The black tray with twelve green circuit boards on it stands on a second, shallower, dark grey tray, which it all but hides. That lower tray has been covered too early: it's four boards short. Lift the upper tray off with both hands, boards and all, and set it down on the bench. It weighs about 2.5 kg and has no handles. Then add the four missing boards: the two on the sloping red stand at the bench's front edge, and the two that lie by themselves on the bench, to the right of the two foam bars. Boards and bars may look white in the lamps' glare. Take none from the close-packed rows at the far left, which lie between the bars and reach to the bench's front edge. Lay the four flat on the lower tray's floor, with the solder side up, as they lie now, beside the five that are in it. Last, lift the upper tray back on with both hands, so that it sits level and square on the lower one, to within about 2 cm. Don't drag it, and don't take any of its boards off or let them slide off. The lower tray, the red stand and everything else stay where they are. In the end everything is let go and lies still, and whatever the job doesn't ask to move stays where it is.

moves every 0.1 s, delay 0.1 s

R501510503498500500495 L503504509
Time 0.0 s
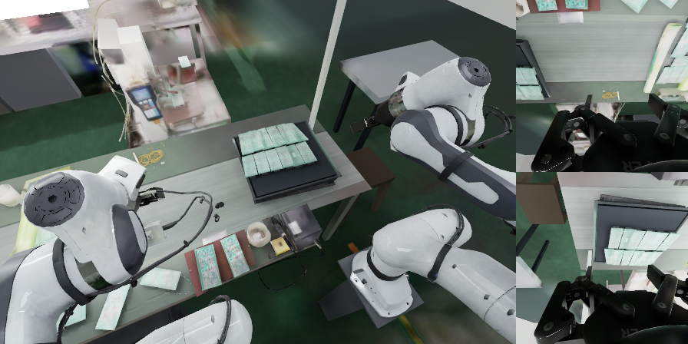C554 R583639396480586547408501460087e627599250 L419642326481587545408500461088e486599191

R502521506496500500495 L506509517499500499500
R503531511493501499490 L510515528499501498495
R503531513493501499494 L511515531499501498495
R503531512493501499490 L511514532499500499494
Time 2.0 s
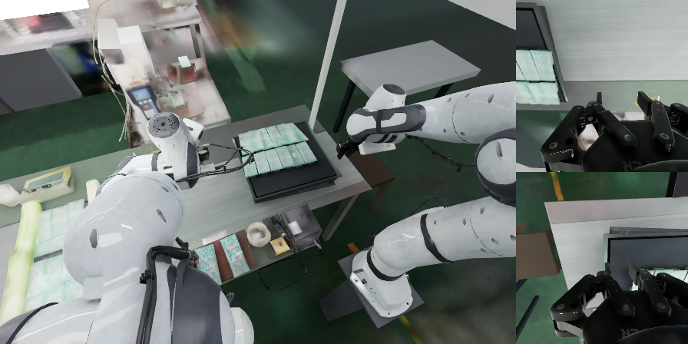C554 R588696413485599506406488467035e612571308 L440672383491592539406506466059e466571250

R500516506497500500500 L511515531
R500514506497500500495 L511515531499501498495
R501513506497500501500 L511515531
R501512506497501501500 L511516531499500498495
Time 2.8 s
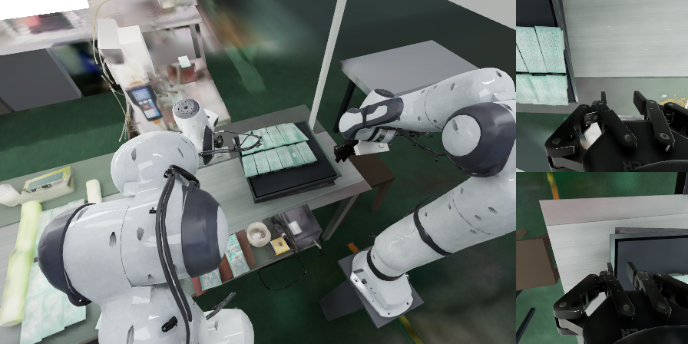C554 R589707417486599499406486469029e606572323 L449685408496593536406509467048e461576279

R500508504498500500494 L511516531498500498500
R500507503498500500495 L511515532498501498493
R501507503 L511515532
R500504502 L511515531499500499495
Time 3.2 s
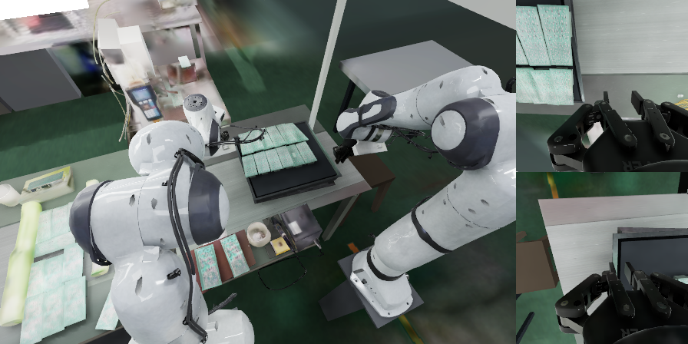C554 R589710418486599496406486469022e605573327 L453691420499594534406511468041e460583292

L512516530499500499500
L510514530498501499495
L509514529
L509513526498500498500
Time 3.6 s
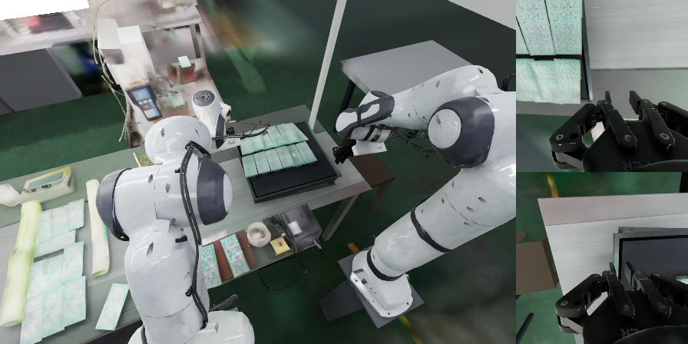C554 R589711418486599496406485469022e604573328 L457697432501594533406512468035e460591303

L509512525
L508511522
L508510521499501499500
L507510518499501499494
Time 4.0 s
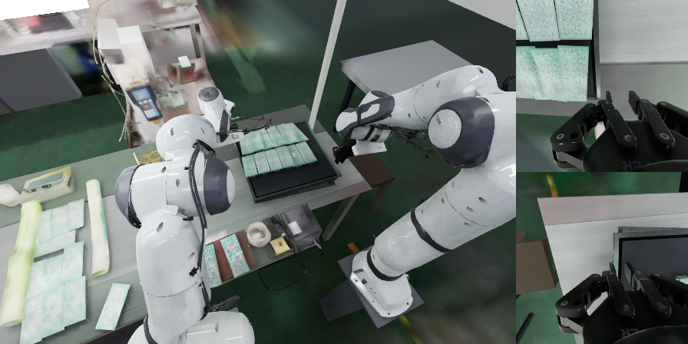C554 R589711418486599496406485469022e604573328 L461702442503595532406513468034e460599311

L505508518499501499494
L506507516499500499495
L507507514
L505507513
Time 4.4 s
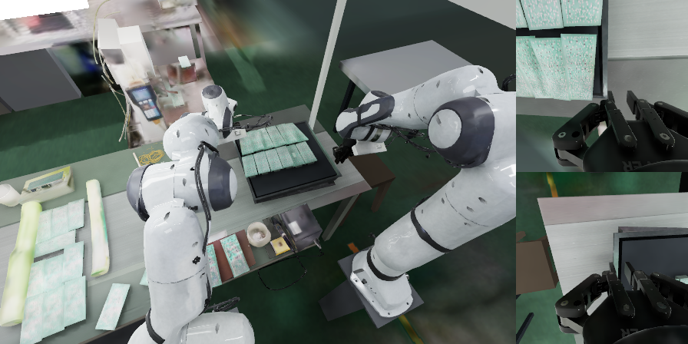C554 R589711418486599496406485469022e604573328 L463705448504595530406514469027e460606316

L504507512
L503506511499501499500
L504505511
L503504510
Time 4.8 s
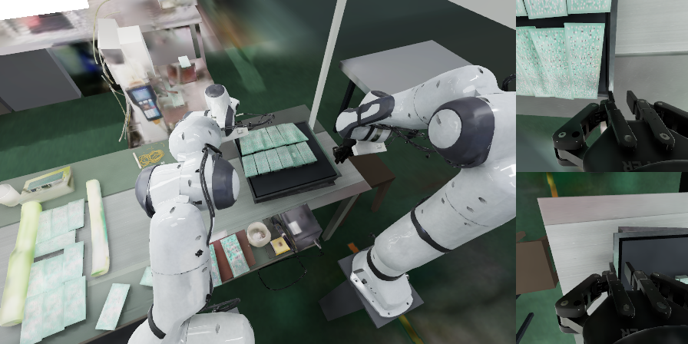C554 R589711418486599496406485469022e604573328 L465708453505595530406514469027e461611320

L504504509
L503503505
L502503505
L501503505
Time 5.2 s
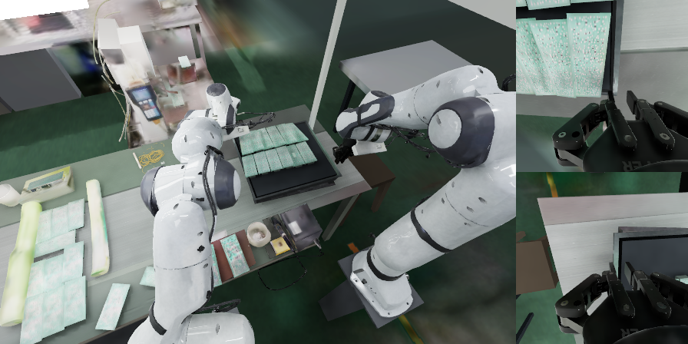C554 R589711418486599496406485469022e604573328 L466709456505595530406515470027e461615322

L502503505
L502503505499500500495
L502503505499500500495
L501502505
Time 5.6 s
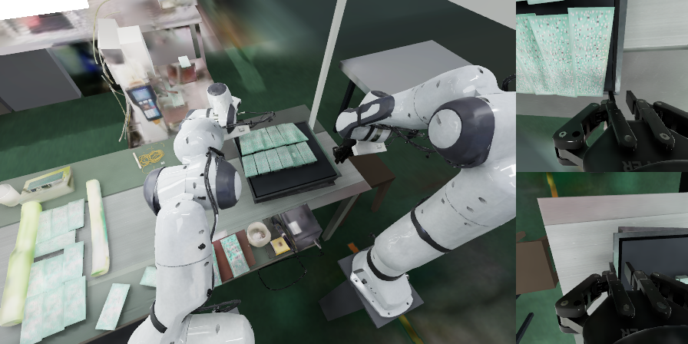C554 R589711418486599496406485469022e604573328 L467710457506595529406515470024e461617323

L501502503
hold
hold
hold
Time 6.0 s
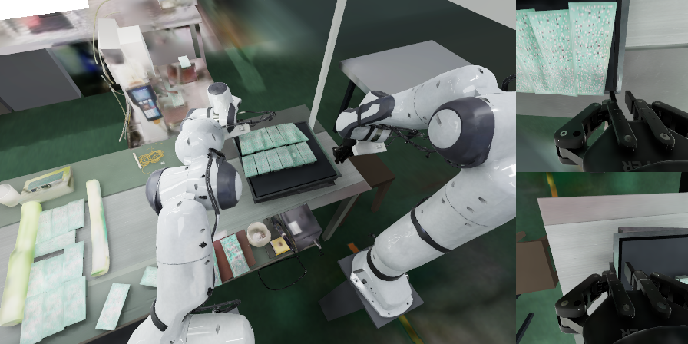C554 R589711418486599496406485469022e604573328 L467711458506596529406515470022e461619324

R499505500499500500490 L501506499500499500490
R497511499499500500490 L501511498500499500490
R497515500499500500492 L502514499500500500493
R497514502 L501513500
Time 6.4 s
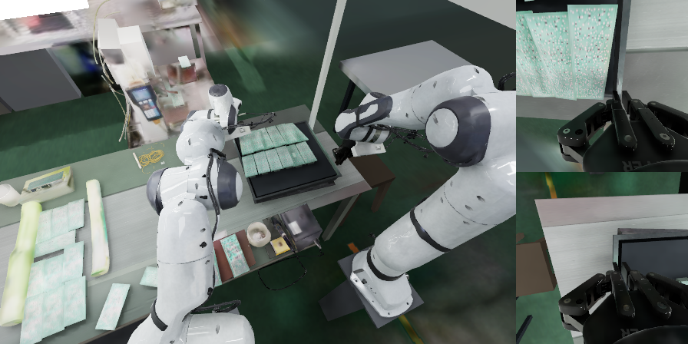C554 R589714417486599495406485469012e603574329 L467714458506596528406515469012e462620324

R498508501 L501506500
R498506501 L501505501
R498507501 L501506501
R499508501 L501507501
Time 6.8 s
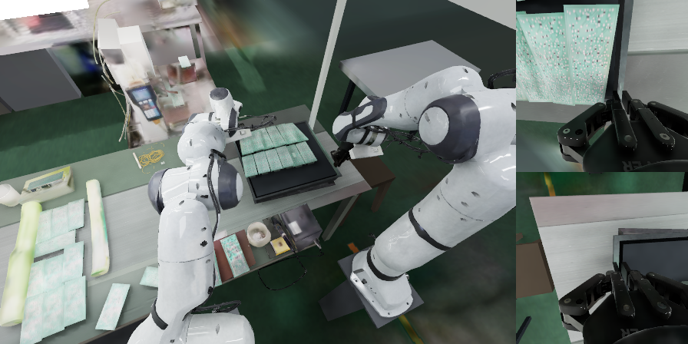C554 R588717417485599495406485469011e602575332 L468717458506596528406515469012e462621325

R499507501 L500506502
R499504501 L500503501
R499504501 L500503501
R499504501 L501504501
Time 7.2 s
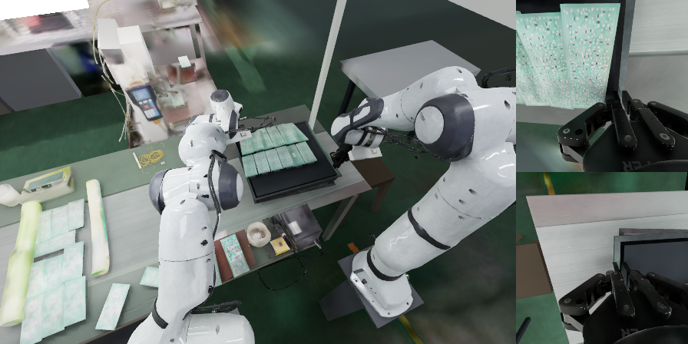C554 R588719417485599495406485469011e601575334 L468719458506596528406515469012e462622325

R499504501 L501504501
R499504501 L500504501
R499504501 L500503501
R499504501 L500503501
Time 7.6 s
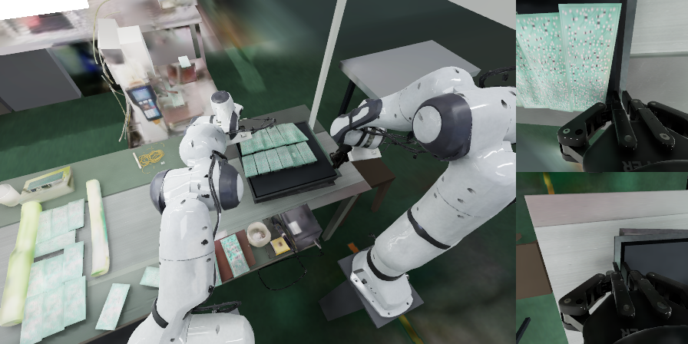C554 R587720417486599495406485469011e600575334 L468720458506596528406515469012e462623326

R499503501 L501502501
R500502501 L500502501
R500502501 L500502501
R500502501 L500502501
R500502501 L500502501
R500502501 L500502501
R500502501
R500502501
R502502502500500499494 L499503500501500500495
R504502502500500499494 L497504499501500500495
R504503502 L497504499
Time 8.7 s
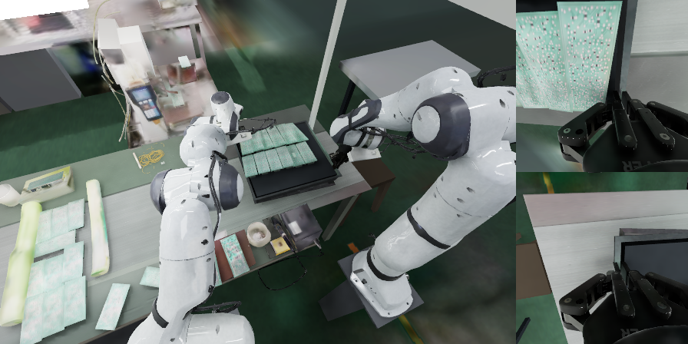C554 R587720418486599495406485469008e600576335 L468720458506595529406515469009e462623326

R503502501 L496503497
R500499501500500500494 L497502497500500500493
R498498500500500500494 L499502497499500500493
R498498499 L500502498499500500495
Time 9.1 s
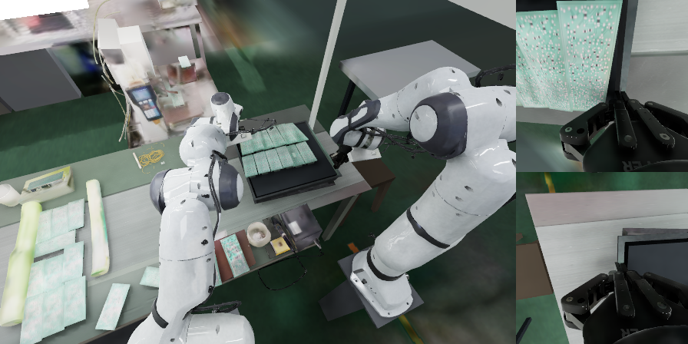C554 R588721418486599495406485469002e600576336 L468720458506595530406515469004e462623326

R497498499 L501502498
R498499499 L502501499
L502501499
R500492499 L502494499
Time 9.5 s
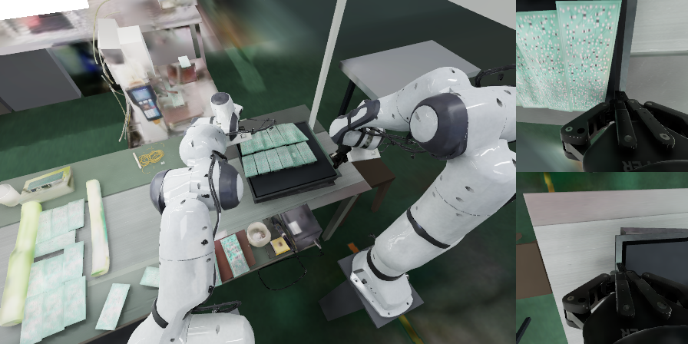C554 R587721418486599495406485469000e600576335 L468720458505595530406515469003e462623326

R500486499 L501487499
R500482499 L501482498
R502485498 L502478499
R502494499 L502480500
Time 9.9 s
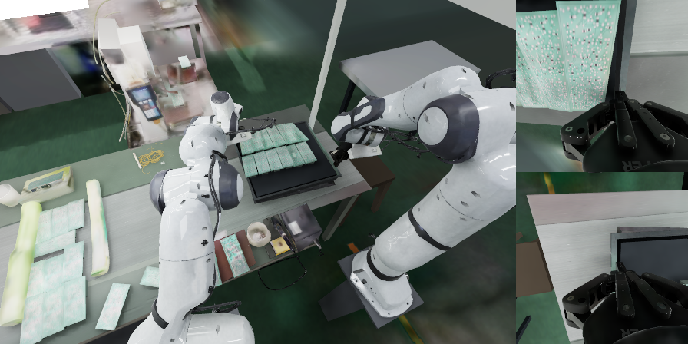C554 R587716418486599495406485469000e601575332 L468719458505596529406515469003e462622325

R501498499 L501487501
L501491501
L501491501
L501490501
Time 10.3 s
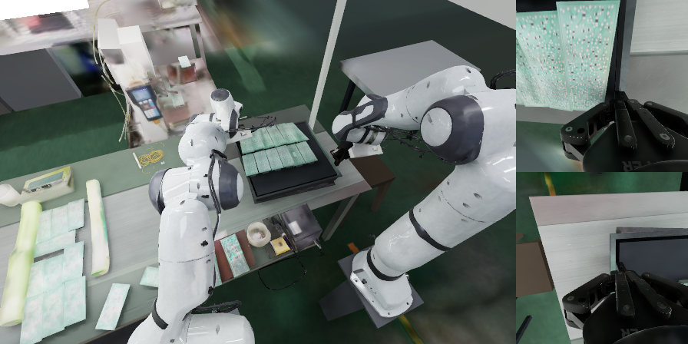C554 R587715418486599495406485469000e602574331 L468717457505596528406514469003e462621325

L501490501
L501491501
L500495501
hold
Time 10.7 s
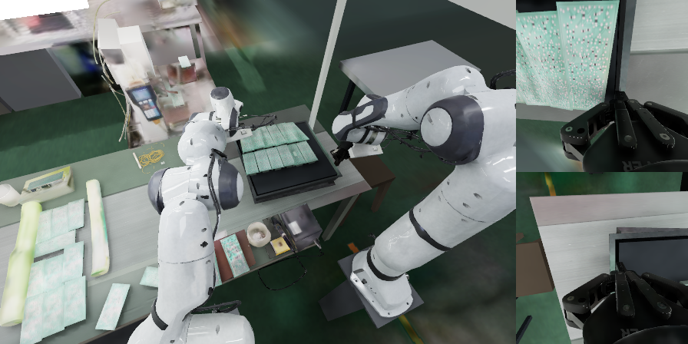C554 R587715418486599495406485469000e602574331 L468715458505596529406515469003e462620325

hold
hold
R502502500499500503519 L500502501
R504505501498500506519 L499505501
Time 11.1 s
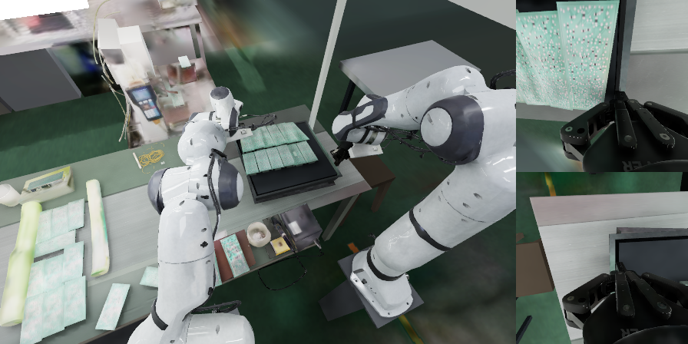C554 R587715417486599494406485470001e602574331 L468715458506596529406515469003e462620325

R505508503498499509517 L499507501
R504508504498499508508 L500508501
R500506502499500505500 L500507501
R499505501 L501506501
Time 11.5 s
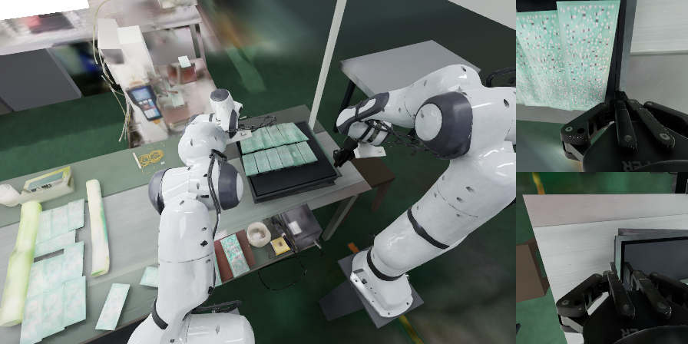C554 R589718418476597491408475470019e602575335 L468717458506596529406515469003e462621325

R498505501 L501506501
R499506501 L501505501
R499506501 L501504501
R498505501 L502504501
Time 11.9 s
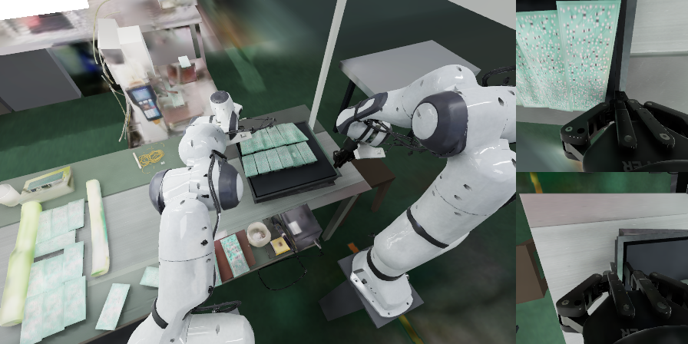C554 R589719418476597491408474470019e601576336 L468719458506596529406515469003e462622325

R498505501 L502504501
R498505501 L502504501
R499505501 L502503501
R499504501 L502503501
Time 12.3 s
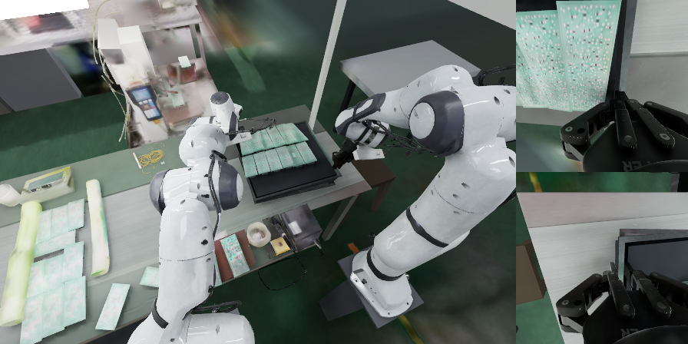C554 R589721418476597491408474470019e601576337 L468720458506596529406515469003e462623326

R499505501 L502503501
R499506501 L502503501
R499506501 L502503501
R499506501 L502502501
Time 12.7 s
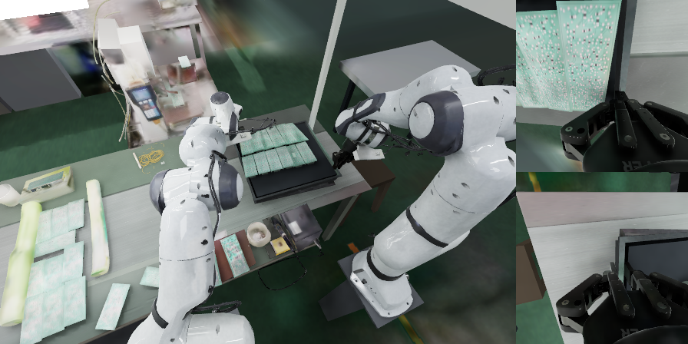C554 R589721418475597491408474470019e601576338 L468720458506596529406515469003e462623326

R499506501 L502502501
R499506501 L502503501
R499506501 L502503501
R499506501 L502502501
R499506501 L502502501
R499506501 L502503501
R499505501 L502503501
R499505501 L502502501
R499504501500500500493 L502502501
R498504501500500500493 L502503501
R498505501500500500492 L502503501
R500505501 L502502501
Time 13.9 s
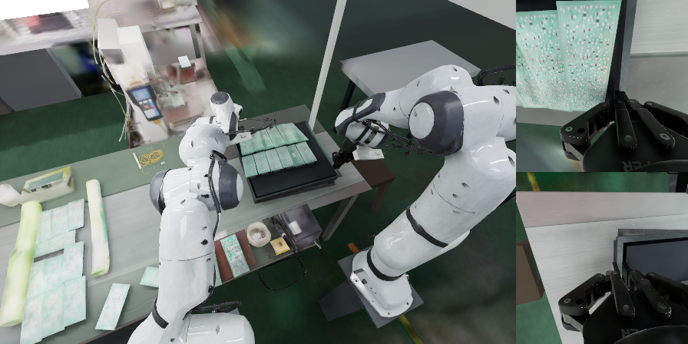C554 R588721417475596491409473470012e600576338 L468720458506596529406515469003e462623326

R500505501501500499495 L502502501
R500505501 L502503501
R500505501501500499495 L502503501
R499503500 L502503501
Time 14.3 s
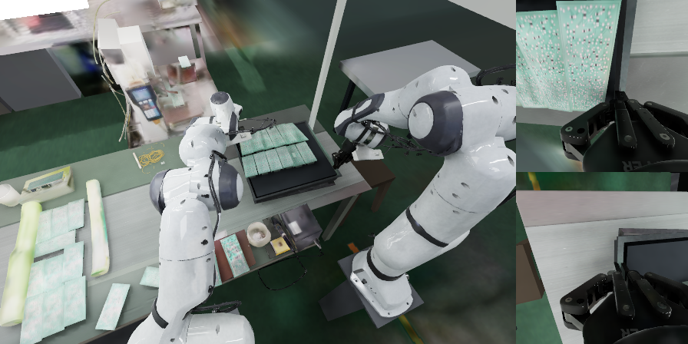C554 R588722418475597491408474469007e600577338 L468720458506596529406515469003e462623326

R498500500500500500493 L502502501
R499500501 L502502501
L502503501
L502503501
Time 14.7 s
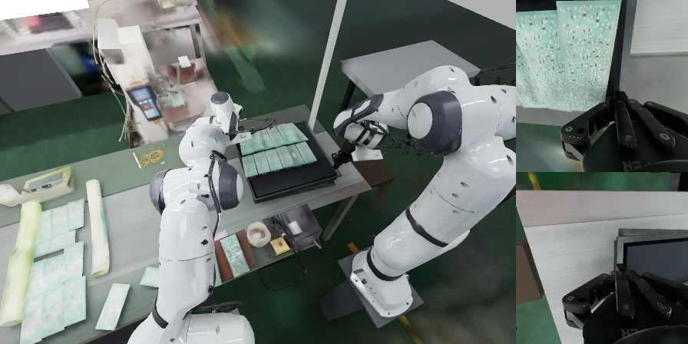C554 R587722418476597491408474469000e600577338 L468720458506596529406515469003e462623326

L502503501
L502502501
L502502501
L502503501
L502503501
L502502501
L502502501
L502503501
L502503501
L502502501
L502502501
L502503501
L502503501
L502502501
R500497500 L502502501
R501493500 L502503501
R499490499500500497514 L502503501
R496489497501500495507 L502502501
R494494496502500494513 L502503501
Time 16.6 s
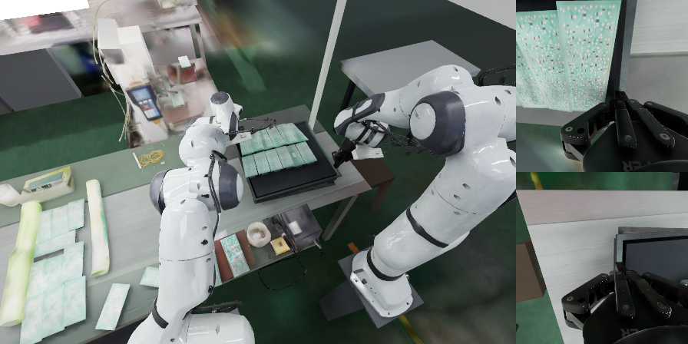C554 R588720418477597492408475469002e601576337 L468720458506596529406515469003e462623326

R495499496502501494505 L502503501
R499503497501501496507 L502502501
R499503498 L502502501
R500503499 L502503501
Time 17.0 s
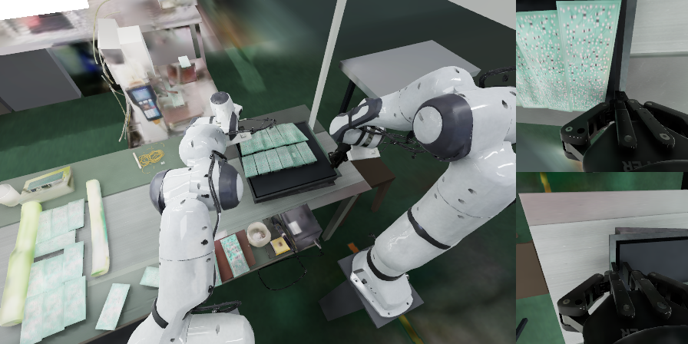C554 R586719417484599494406483469016e600575334 L468720458506596529406515469003e462623326

R500504499 L502503501
R500504500 L502503501
R499504500 L502502501
R499505500 L502502501
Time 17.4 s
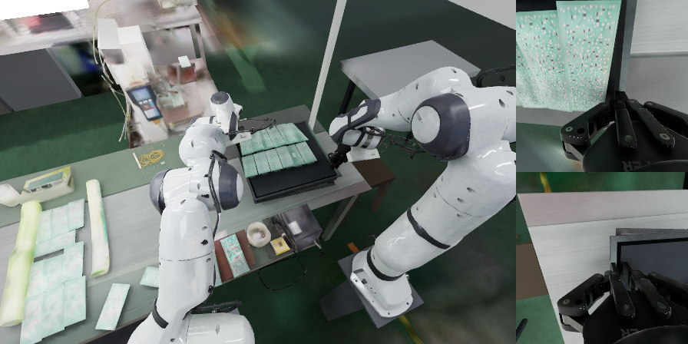C554 R586720417484599494406483469016e600576335 L468720458506596529406515469003e462623326

R499506500 L502503501
R499506500 L502503501
R499506500 L502502501
R499506500 L502502501
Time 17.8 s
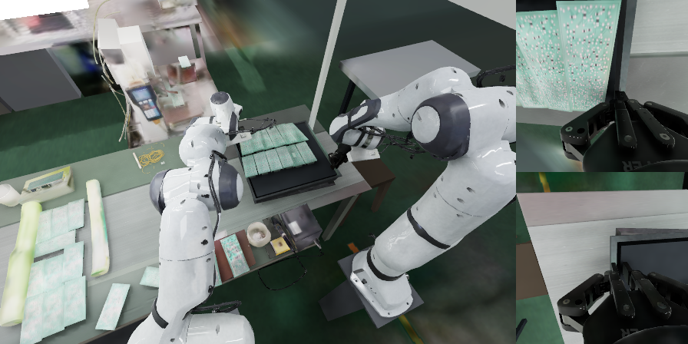C554 R586720417483598494407482469016e600575335 L468720458506596529406515469003e462623326

R499506500 L502503501
R499506500 L502503501
R499506500 L502503501
R499506500 L502502501
R499506500 L502503501
R499494501 L501501500500500500514
R499482502 L501500500500500500505
R496478508499505499500 L500500499
R494482511499511498500 L499507494498500500495
